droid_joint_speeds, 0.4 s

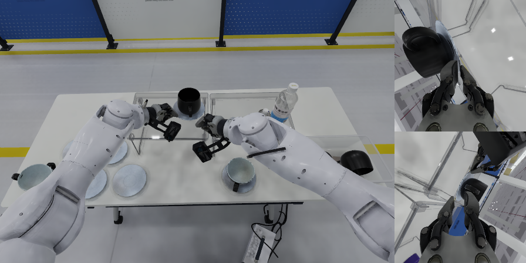R joints -26 -65 22 -78 -127 -35 -1, 594 21 199, 57 58 -58, 32 49 81, 22. L joints 22 -69 -31 -39 148 -14 39, 678 129 164, 54 -62 -57, -28 50 -82, 5. Camera 157 31 780, 57 1 -82, -1 -100 -2

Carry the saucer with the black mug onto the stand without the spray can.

[0.00, 0.00, 0.00, 0.00, 0.00, 0.00, 0.00, 0.82, -0.07, -0.11, 0.01, 0.22, 0.01, 0.08, 0.05, 0.82]
